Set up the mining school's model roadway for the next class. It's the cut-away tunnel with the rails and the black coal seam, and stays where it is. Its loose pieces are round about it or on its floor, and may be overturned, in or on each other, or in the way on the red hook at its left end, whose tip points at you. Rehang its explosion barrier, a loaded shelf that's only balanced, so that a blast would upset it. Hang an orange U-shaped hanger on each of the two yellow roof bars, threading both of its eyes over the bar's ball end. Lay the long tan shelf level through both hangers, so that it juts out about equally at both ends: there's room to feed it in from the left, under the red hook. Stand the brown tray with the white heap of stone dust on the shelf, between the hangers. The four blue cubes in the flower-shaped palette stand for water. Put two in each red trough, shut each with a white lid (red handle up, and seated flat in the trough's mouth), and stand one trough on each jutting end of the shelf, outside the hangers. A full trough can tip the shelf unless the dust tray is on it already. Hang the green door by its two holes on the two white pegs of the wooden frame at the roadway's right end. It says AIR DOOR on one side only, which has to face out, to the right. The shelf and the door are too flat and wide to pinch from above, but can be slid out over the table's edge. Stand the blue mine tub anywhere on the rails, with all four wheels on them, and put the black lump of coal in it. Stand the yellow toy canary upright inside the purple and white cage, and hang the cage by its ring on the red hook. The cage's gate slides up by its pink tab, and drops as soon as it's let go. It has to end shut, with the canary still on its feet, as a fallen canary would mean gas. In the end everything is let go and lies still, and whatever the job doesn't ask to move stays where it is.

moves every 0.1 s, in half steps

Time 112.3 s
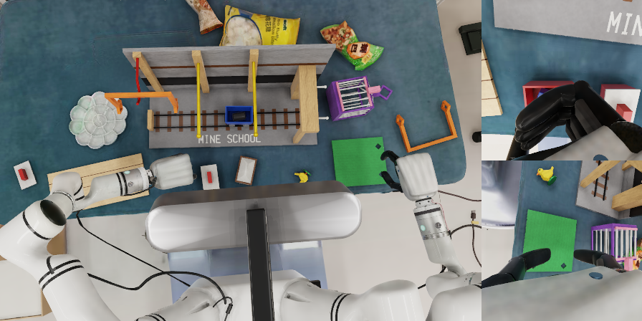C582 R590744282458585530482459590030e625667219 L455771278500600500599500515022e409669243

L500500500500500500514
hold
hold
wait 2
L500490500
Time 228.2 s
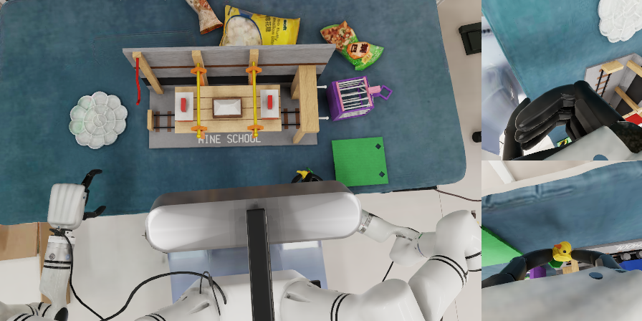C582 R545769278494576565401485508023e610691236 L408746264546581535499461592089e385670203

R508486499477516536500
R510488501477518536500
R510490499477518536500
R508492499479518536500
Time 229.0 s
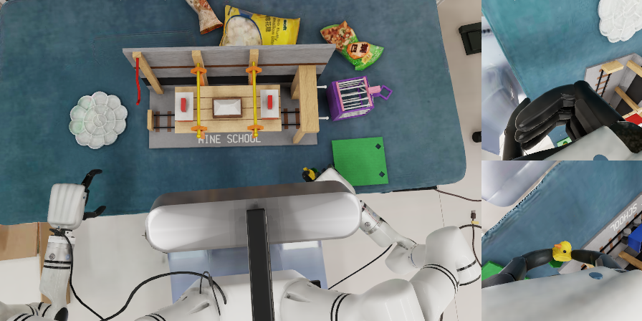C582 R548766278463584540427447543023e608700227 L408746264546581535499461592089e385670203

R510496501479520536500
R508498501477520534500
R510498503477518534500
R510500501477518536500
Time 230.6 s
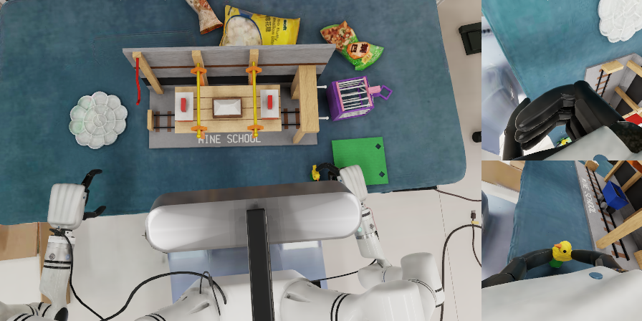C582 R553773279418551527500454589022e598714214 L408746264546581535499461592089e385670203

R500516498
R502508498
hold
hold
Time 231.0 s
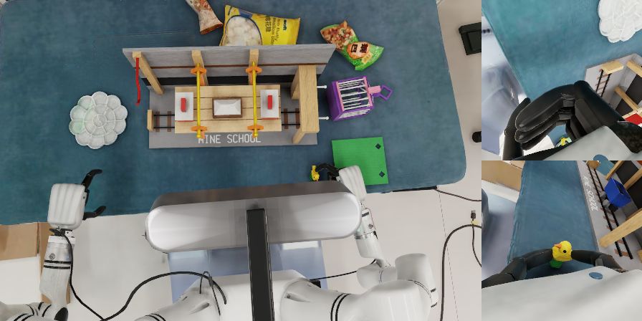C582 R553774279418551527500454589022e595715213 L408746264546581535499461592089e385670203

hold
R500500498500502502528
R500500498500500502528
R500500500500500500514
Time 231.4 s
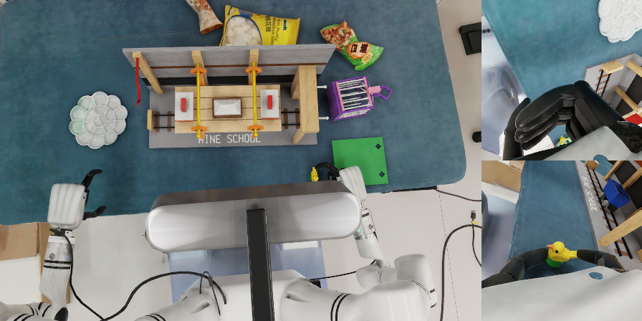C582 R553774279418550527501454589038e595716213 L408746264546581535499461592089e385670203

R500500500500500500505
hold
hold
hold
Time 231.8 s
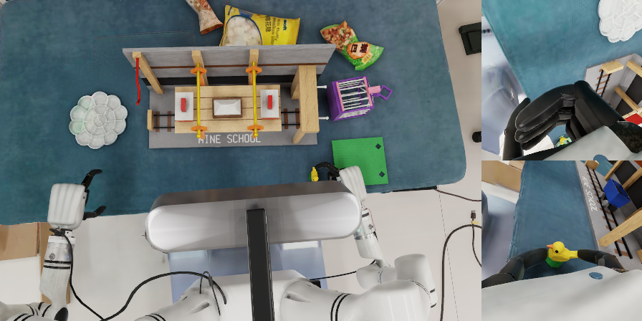C582 R553774279418550527501454589039e595715213 L408746264546581535499461592089e385670203

R508494497
R516490495500498498500
R531484491
R535478487
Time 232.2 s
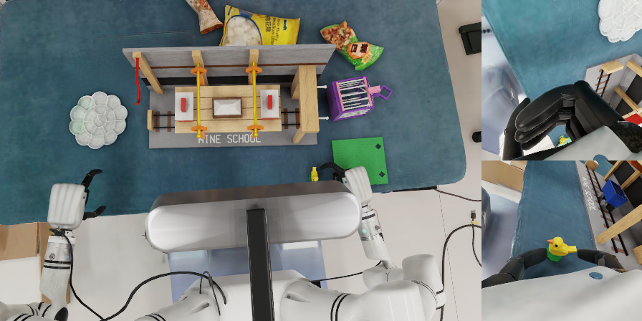C582 R557772278418550527500454589039e599713213 L408746264546581535499461592089e385670203

R531482489
R523486490
R513490493
R511494495
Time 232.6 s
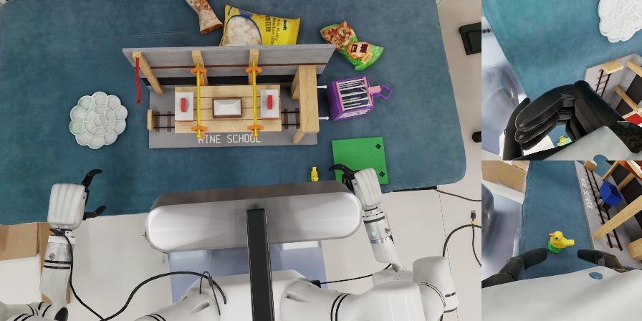C582 R562769277418551527500454589039e603710212 L408746264546581535499461592089e385670203

R504498496
hold
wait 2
R509498509498500498500
R520496520498500496500
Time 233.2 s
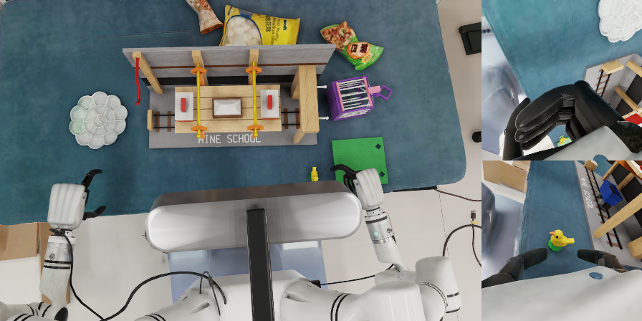C582 R564768277418551526500454589039e605708213 L408746264546581535499461592089e385670203

R544494544495498489500
R563490562493498485500
R581486580492498481500
R585486586488496479500
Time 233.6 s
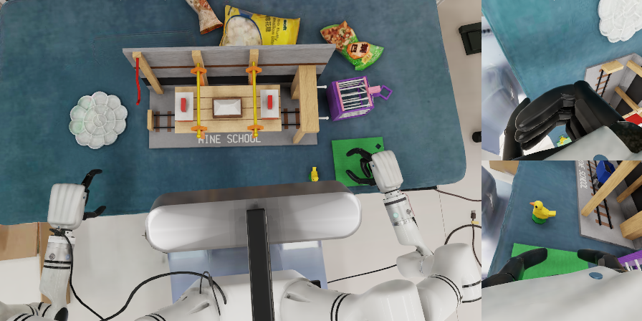C582 R577767289424561521493461592039e611699221 L408746264546581535499461592089e385670203

R588482592488498477500
R586480592488500475500
R582478594484500472496
R580476596484500472500
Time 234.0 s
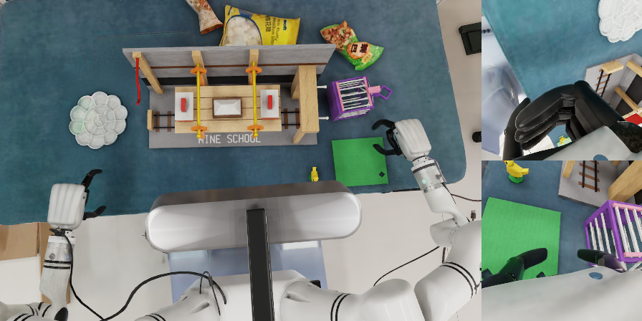C582 R595763308436576513487472595039e615685233 L408746264546581535499461592089e385670203

R565476602483500470500
R551480605483500468500
R525482605485500470500
R507492597482498472500
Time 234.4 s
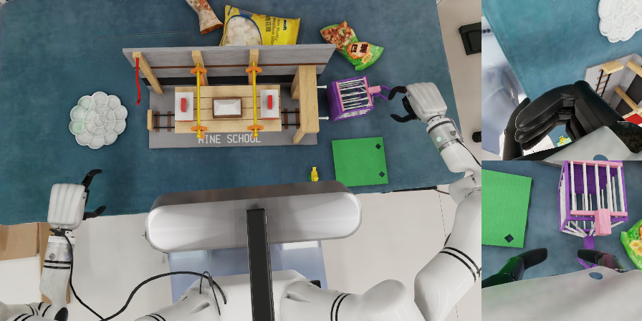C582 R604759329453588503483488598039e611674245 L408746264546581535499461592089e385670203

R485502581484496476500
R476506566486494475500
R473520534489496485500
R480522518495498491500
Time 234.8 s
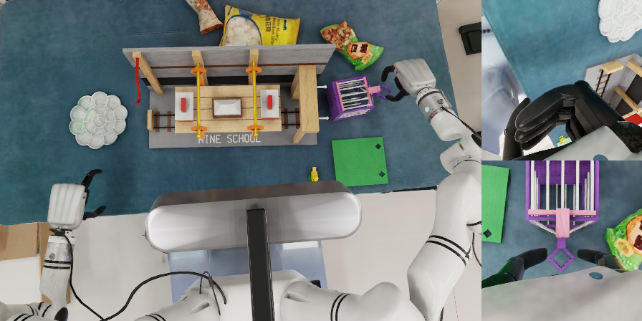C582 R601761340465594495480498598039e603672254 L408746264546581535499461592089e385670203

R490522503
R492506503
hold
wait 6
R492522499
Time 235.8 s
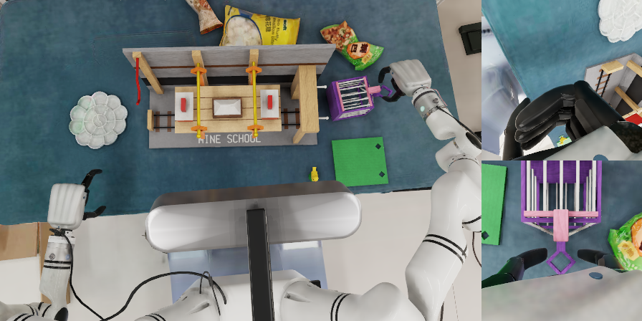C582 R599763340466594494480499598039e602675255 L408746264546581535499461592089e385670203

R484544497
R483546492
R490534495
R498514500
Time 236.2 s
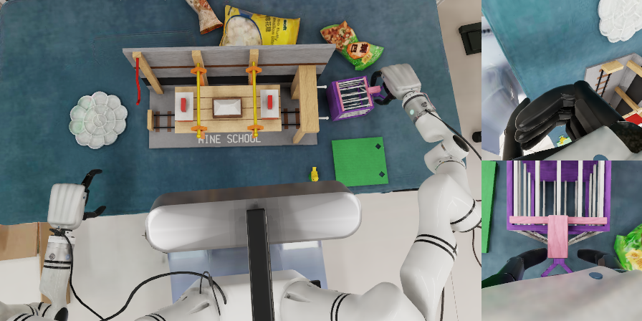C582 R596770340466594493480500598039e599681254 L408746264546581535499461592089e385670203

R500508496
R504502496500500500461
R504502496500500500461
R502502498500500500492
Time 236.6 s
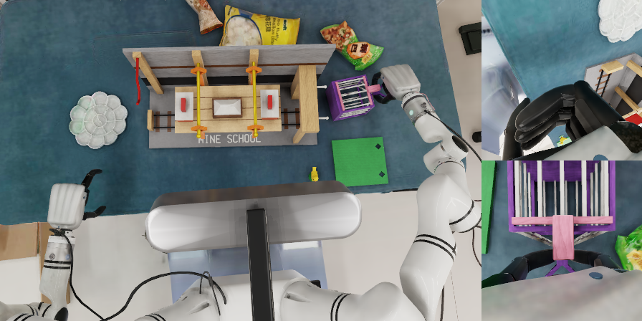C582 R596770340466594494480499598013e599682254 L408746264546581535499461592089e385670203

R502502498500500500491
R500502498500500500491
hold
R500484498
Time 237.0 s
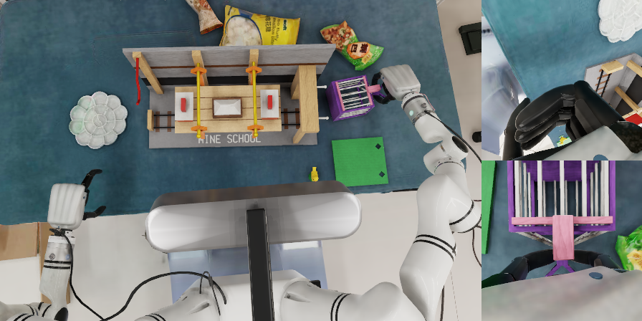C582 R596770339466594493479500598013e600680254 L408746264546581535499461592089e385670203

R500468498
R501442506
R497424512
R499448512
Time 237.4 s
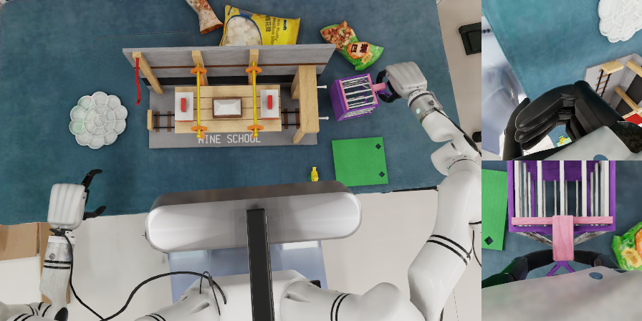C582 R597761338467594493479500598013e603670255 L408746264546581535499461592089e385670203

R497478510
R495494506
R495494506
R497494508
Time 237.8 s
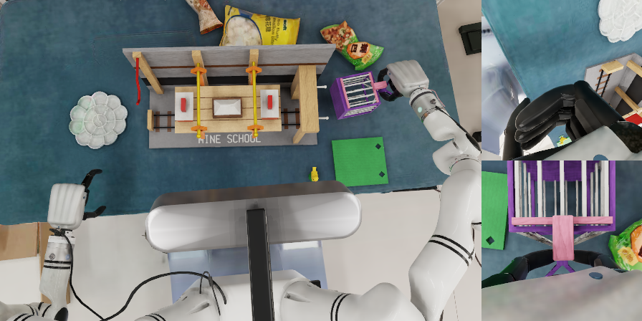C582 R597760339466594493480500598013e604668255 L408746264546581535499461592089e385670203

R495494506
R495494506
R498496504
R500496502
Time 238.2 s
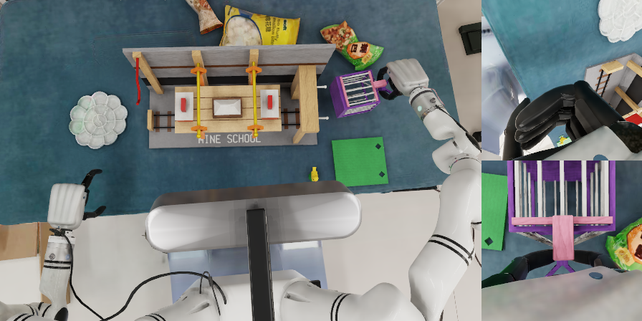C582 R596760339466594493480500598013e603668255 L408746264546581535499461592089e385670203

R500500500
hold
hold
hold
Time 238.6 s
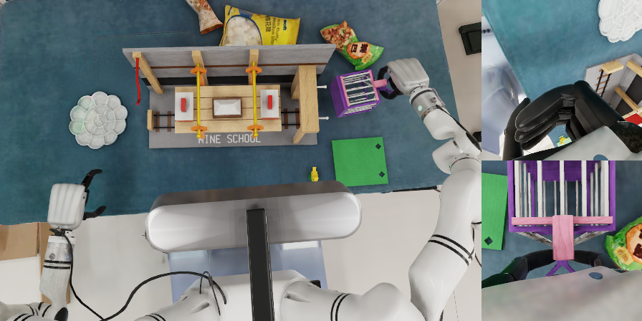C582 R597759340466594494480499598013e604668254 L408746264546581535499461592089e385670203

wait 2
R499498492502496496491
R497494486507490495491
R496482480513484493491
R495476469517478488491
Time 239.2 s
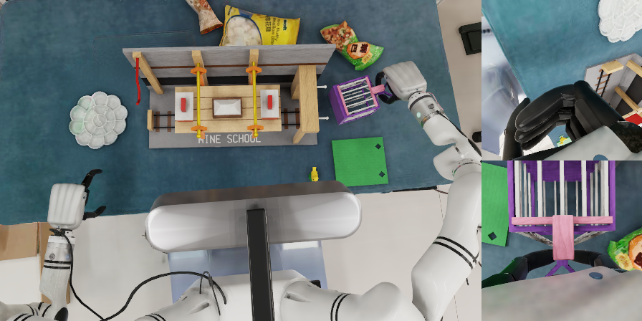C582 R595758336473596496469495595013e606666252 L408746264546581535499461592089e385670203

R488470459523474488491
R486466455527472486491
R483466446528472484491
R477464442528472482491
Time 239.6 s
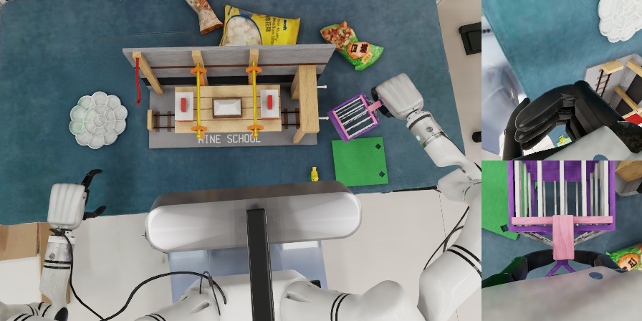C582 R591752325485598510448483584013e613663246 L408746264546581535499461592089e385670203

R469462439530472483491
R463460438532472485491
R456460436532472485491
R454462436532472483491
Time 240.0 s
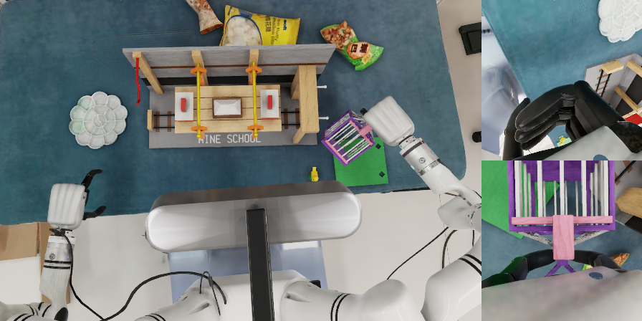C582 R583744312494595531429474565013e617660239 L408746264546581535499461592089e385670203

R450462435532472485491
R448464433532474485491
R446466433532474483491
R444466433532474483491
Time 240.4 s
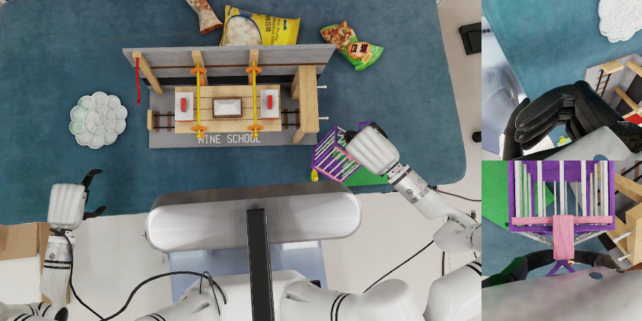C582 R571737299498585553414472542014e620660234 L408746264546581535499461592089e385670203

R435466440532474485491
R427470445532474485491
R411476458534476485491
R401484465534476485491
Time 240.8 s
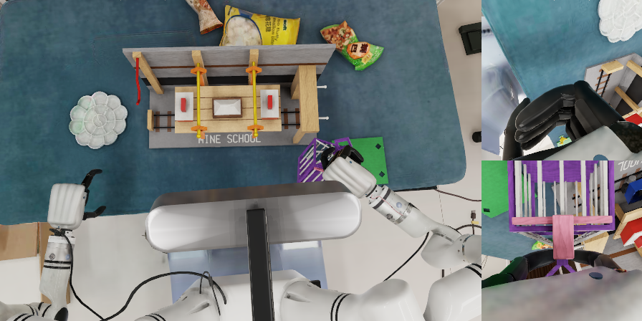C582 R555731289497569573405476519014e620663233 L408746264546581535499461592089e385670203

R392500470534476485491
R386512474535476485491
R388526472534478485491
R396534472532480483491
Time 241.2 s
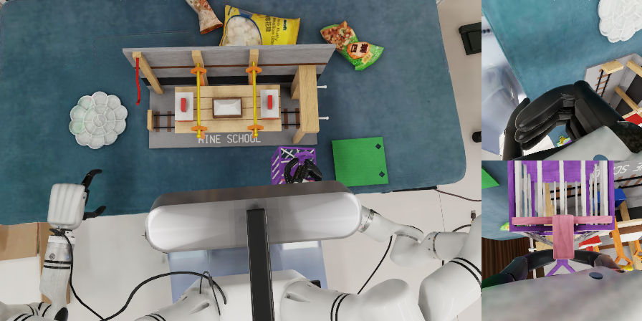C582 R533734284492548587401487498014e617676236 L408746264546581535499461592089e385670203

R416536476528482482491
R431532482523486486491
R455532490519490490491
R470532493513492493491
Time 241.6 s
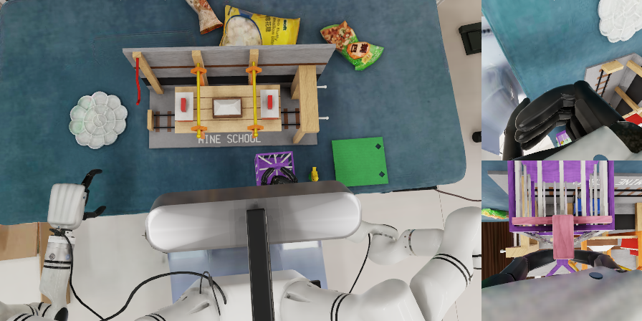C582 R521741281488535593401497488014e611687238 L408746264546581535499461592089e385670203

R488532497507496495491
R494532497
R498524498
R498516498
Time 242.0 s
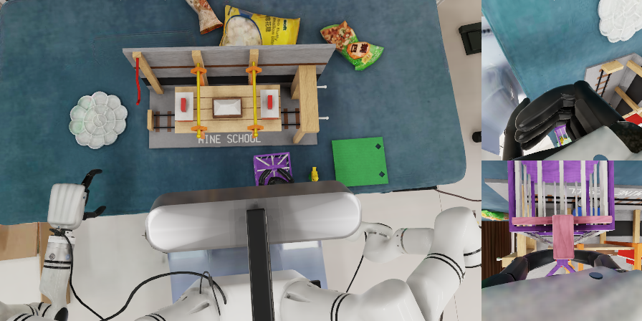C582 R520747281488533593401500487014e609692238 L408746264546581535499461592089e385670203

R498506498
hold
hold
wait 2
R500500498502500500528
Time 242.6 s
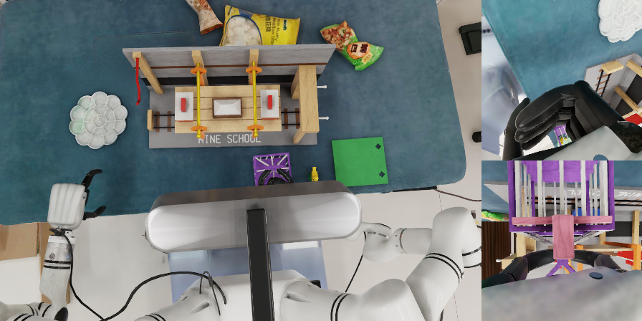C582 R520748280488533594401499487014e608692238 L408746264546581535499461592090e385670203

R500500498500500500528
R500502500500500500516
R502504500500500500505
hold
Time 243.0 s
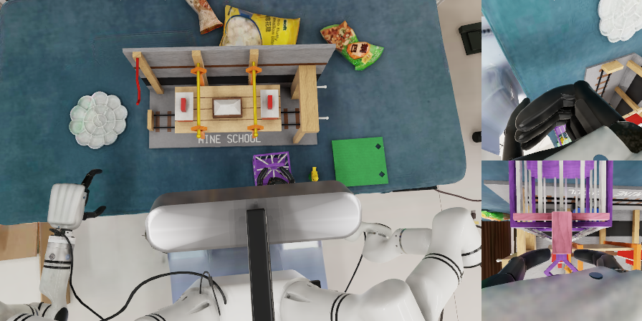C582 R520748280487533594401499487030e608693237 L408746264546581535499461592090e385670203

hold
hold
R501496490
R502492480
R505488464
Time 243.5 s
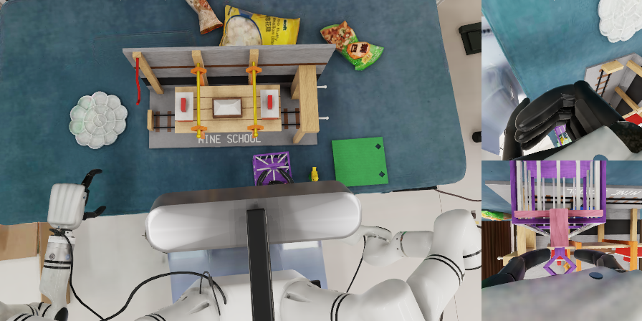C582 R520747278487533594401499487031e609692236 L408746264546581535499461592090e385670203

R508486453
R508488459
R507492472
R505498486
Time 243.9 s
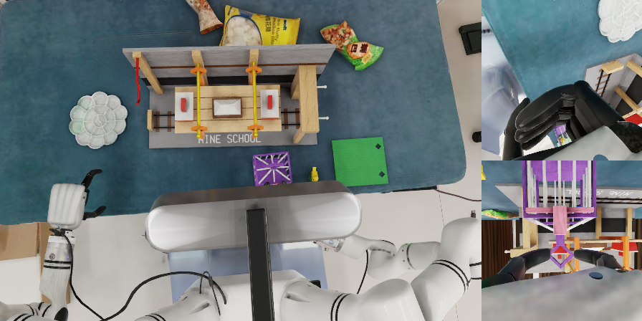C582 R521744270487533594401499487031e612691232 L408746264546581535499461592090e385670203

R502502496
hold
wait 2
R511498491500504500500
R520498480500506502500
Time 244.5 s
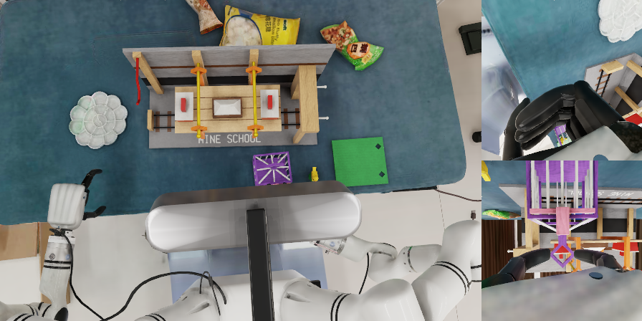C582 R522744269489533594401499488031e613692230 L408746264546581535499461592090e385670203

R539506467500514502500
R554514463502520502500
R559538467502524502500
R562554478502526500500
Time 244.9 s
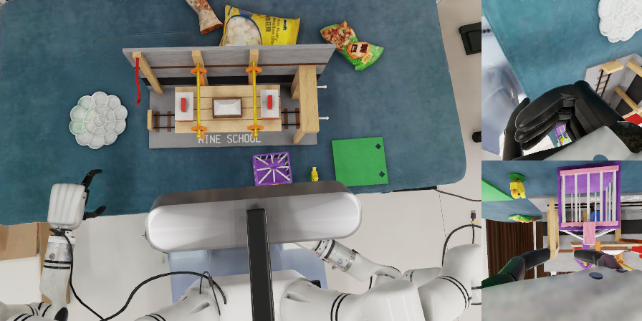C582 R534749262502531595400498503031e613697218 L408746264546581535499461592090e385670203

R563570494500532500500
R562578508502534498500
R554574521502536498500
R545564530502534498500
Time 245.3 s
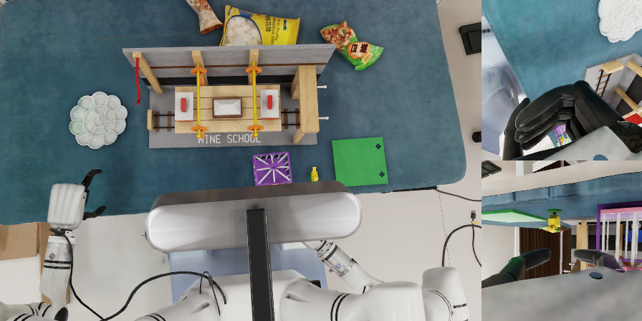C582 R546765264525530592403500526031e606708207 L408746264546581535499461592090e385670203

R529540531502524498500
R520522528502514500500
R510508517
R503500508
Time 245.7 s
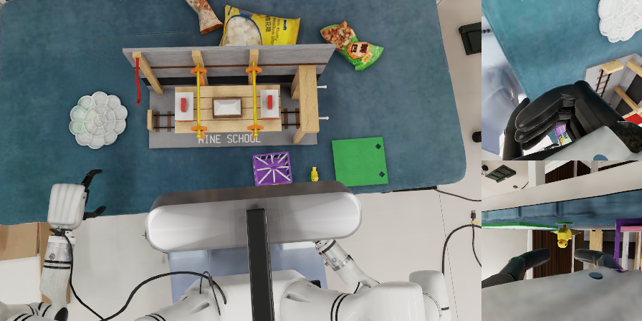C582 R549770268533529590406500535031e600712205 L408746264546581535499461592090e385670203

R500498504
hold
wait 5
R508506523
R514512541
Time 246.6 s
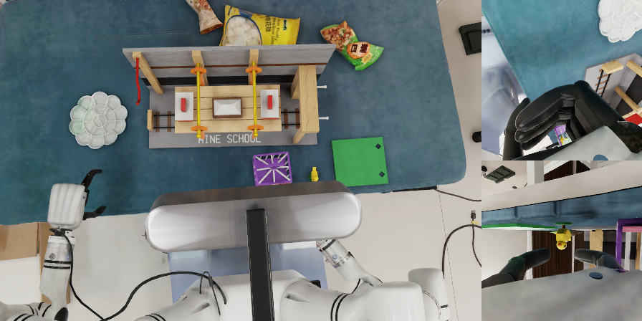C582 R550770270533530590406500534031e600713206 L408746264546581535499461592090e385670203

R513508533
R506506523
R506508523
R507504517
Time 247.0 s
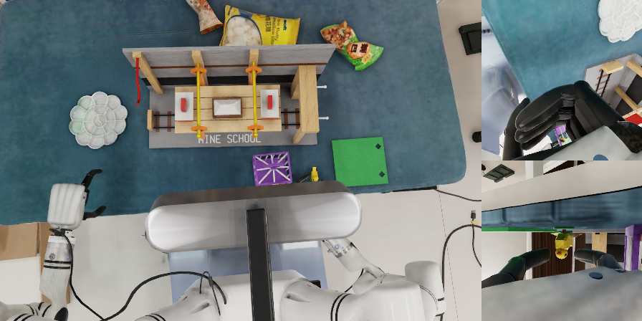C582 R552772277533529590406500535031e599713209 L408746264546581535499461592090e385670203

R502500504
R500500500500498500495
R500500500500498500495
R500500498500498500491
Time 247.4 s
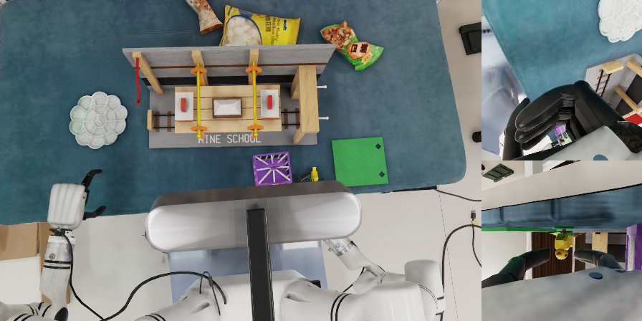C582 R552772277533529590406500534029e599713210 L408746264546581535499461592090e385670203

R500500498500500500491
R500500498500500498491
R498502498500500500491
R500502498498500500492
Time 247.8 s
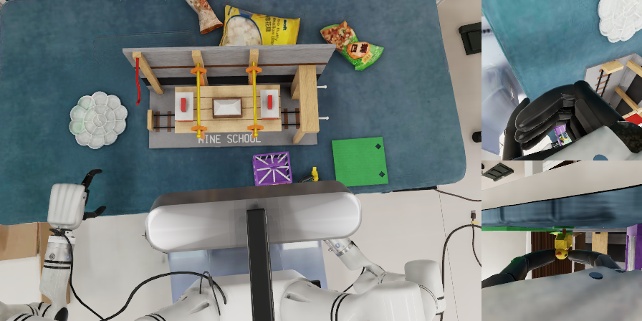C582 R552772277533529590406500534015e599713210 L408746264546581535499461592090e385670203

R500500498500500500494
R502502500500500500495
R500500500500500500495
R498500500500500500495
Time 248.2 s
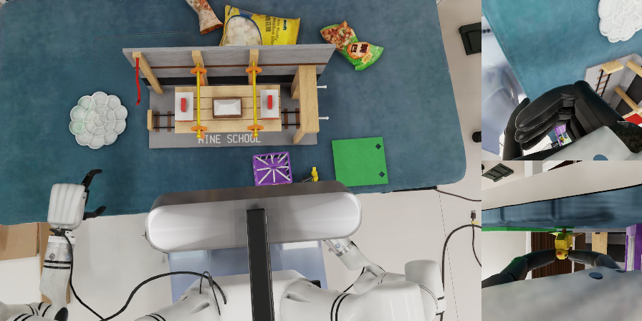C582 R552772277533529590406500534015e599713210 L408746264546581535499461592090e385670203

R501476494500500500505
R503450488
R505466492
R504494496
